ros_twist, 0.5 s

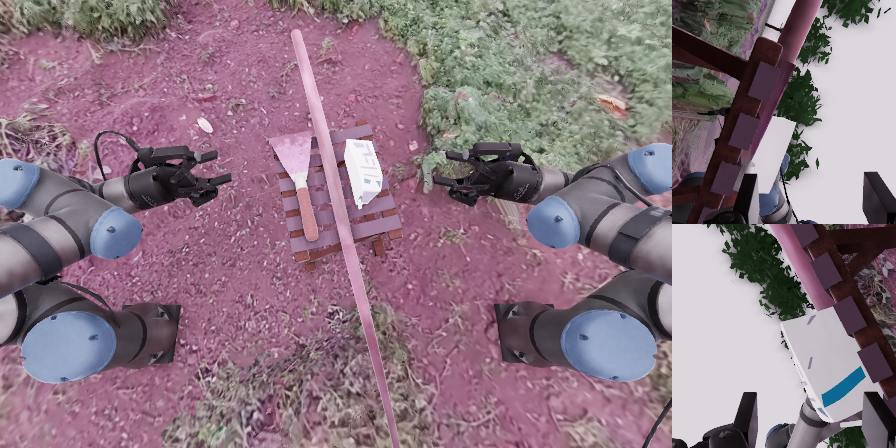R 327 -209 255, 18 98 7, -46 15 -87, 53. L 334 233 249, 28 -96 8, 37 18 91, 54. Camera 74 3 750, 27 0 -96, 0 -100 0

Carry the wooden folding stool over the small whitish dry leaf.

right_twist: {linear: {x: -0.003, y: 0.036, z: -0.022}, angular: {x: -0.09, y: -0.18, z: -0.14}}
right_gripper: {position: 0.053}
left_twist: {linear: {x: -0.009, y: -0.034, z: -0.021}, angular: {x: 0.10, y: -0.13, z: 0.11}}
left_gripper: {position: 0.053}
